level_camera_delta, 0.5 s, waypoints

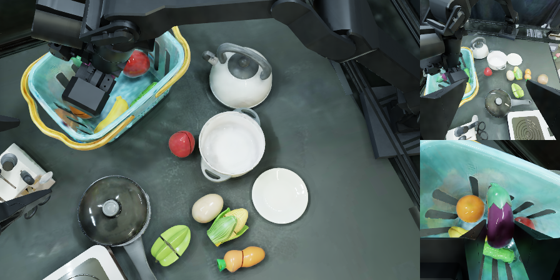R -186 607 326, -38 91 20, 39 -4 92, 30. L -197 398 108, 67 63 38, 51 -1 -86, 86. Camera 707, 0 95 31, 100 0 0

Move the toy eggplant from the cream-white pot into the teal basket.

R504559499500502488494 L500500500
